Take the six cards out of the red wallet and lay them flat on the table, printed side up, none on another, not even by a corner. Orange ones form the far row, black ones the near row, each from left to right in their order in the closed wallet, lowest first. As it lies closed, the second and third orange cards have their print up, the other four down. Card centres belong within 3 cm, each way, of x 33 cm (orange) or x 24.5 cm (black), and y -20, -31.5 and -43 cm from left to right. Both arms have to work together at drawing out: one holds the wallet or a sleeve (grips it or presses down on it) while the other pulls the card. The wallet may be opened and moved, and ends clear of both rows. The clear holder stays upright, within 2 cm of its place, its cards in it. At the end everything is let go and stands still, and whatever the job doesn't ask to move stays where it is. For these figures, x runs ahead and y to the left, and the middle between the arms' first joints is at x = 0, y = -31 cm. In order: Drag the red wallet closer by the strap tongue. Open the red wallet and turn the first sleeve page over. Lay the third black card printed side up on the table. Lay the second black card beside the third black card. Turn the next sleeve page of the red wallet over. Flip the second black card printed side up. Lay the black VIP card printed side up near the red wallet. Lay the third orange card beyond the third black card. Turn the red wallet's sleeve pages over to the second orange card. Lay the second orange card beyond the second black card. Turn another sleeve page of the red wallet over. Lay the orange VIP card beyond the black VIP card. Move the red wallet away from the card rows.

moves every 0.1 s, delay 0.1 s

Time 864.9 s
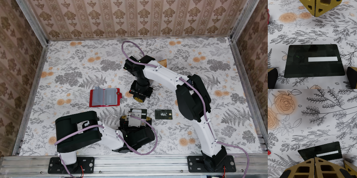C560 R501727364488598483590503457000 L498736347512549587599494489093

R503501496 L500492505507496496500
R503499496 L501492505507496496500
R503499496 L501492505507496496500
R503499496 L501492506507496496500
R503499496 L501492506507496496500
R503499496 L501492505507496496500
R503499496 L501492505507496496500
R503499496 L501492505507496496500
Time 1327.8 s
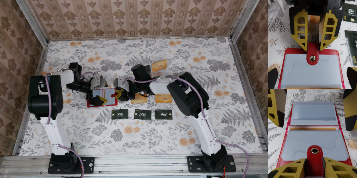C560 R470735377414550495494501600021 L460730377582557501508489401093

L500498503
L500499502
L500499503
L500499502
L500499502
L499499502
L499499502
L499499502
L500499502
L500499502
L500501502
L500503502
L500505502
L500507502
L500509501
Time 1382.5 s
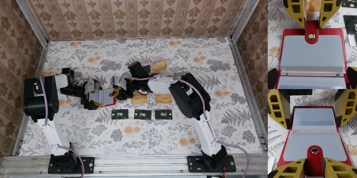C560 R468730376417555495496503600021 L453733375582557506508499400094

R496490502503498504490
R496489502503498504490
R495489502503498504490
R496490502503498504490
R496490502503498504490
R496489502503498504490
R496489502503498504490
R496490502503498504490
R496490502503498504490
R496490502503498504490
R496490502503498504490
R495490502503498504490
R496490502503498504490
R496491502503498503490
R497492502502499503490
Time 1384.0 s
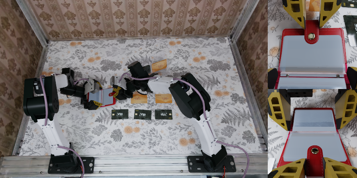C560 R468729376416554494495503600021 L453733375582557506508499400094

R497492502502499502490
R497492502502499502490
R497493502502499502490
R497493502502499502490
R497493502502499502490
R497493502502499502490
R498493502502499502490 L500502501
R497493502502499502490 L500504501499500500500
R498494502502499502490 L500506501498500500500
R498495502 L500507501
R498495502 L500508501497500500500
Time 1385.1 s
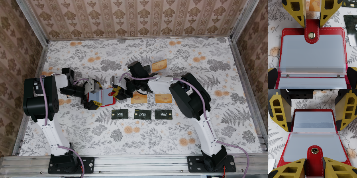C560 R468729376416553494495502600021 L453733375582557507508499400094

R498495502 L500510501496500500500
R498495502 L500510501496500500500
R498495502 L500508501497500500500
R498496502 L500506502
R498496502 L499505502
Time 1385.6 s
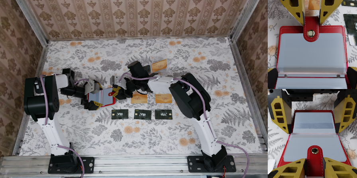C560 R467728376415553494494502600021 L453734375582557506508498400094

R499497502 L499505502
R499498502 L500505502
R499498501 L500505502
L500505502
L500505502
L500505502
L500505502
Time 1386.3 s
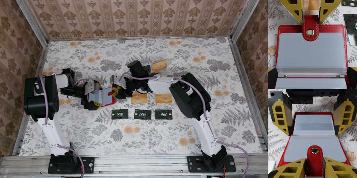C560 R467727376415552494494502600021 L453734375582557506508498400094

L500505502
L500505502
L500503503
L499501503
L500500502
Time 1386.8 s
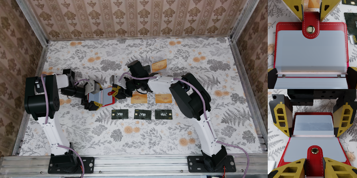C560 R467727376415552494494501600021 L453735375582557505508497400094

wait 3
L501500501
L503500500500502500500
R501501501499501500490 L505500500
L506500499
L506500498
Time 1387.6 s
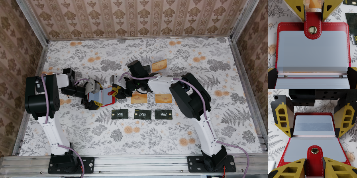C560 R467727376415552494494501600021 L453735375582557505508497400094

L506500498500502500500
L506500497
R501501501498501499490 L507499497500503500500
L506499497
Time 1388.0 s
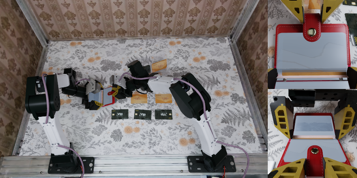C560 R467727376415552494494501600021 L454735375582557504507497400094

L505499497
L504500497
L503500497
L503500497
R501502500 L503500497
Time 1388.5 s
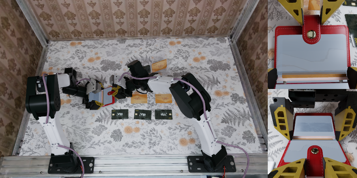C560 R467727376415552494494501600021 L454735375582557504507498400094

R501503500 L503501496
R501503499 L503501496
R501503499 L503501496
R501503499 L503501496
R501503500 L503501496
R501503499 L503501496
R501503500 L503501496
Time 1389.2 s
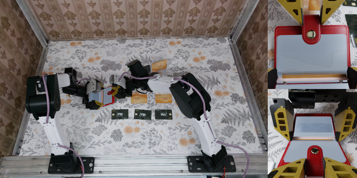C560 R467726376415552494494501600021 L454735376582557504506498400094

R501504499 L502501496
R501504499 L502501496
R501504499 L502501496
R501503500 L501501496
R501504499 L501502496
R501504499 L502503495
R501503500 L502503495
R501504500 L501504494
R501504499 L501504495
R501504499 L501504495
R501504500 L502504495
R501504499 L502504495
R501503499 L501504494
R501504499 L501504495
R501504499 L501504495
R501504500 L501504495
R501504499 L502504495
R501503500 L501504495
R501504500 L501504495
R501503500 L501504495
R501503499 L501503495
R501504499 L501504495
R501503499 L501503495
R501503500 L501503495
R501504500 L501503495
R501503500 L501503495
R501504500 L501503495498501500495
R501503500 L501503495498501500495
R501503500 L501503495498501500495
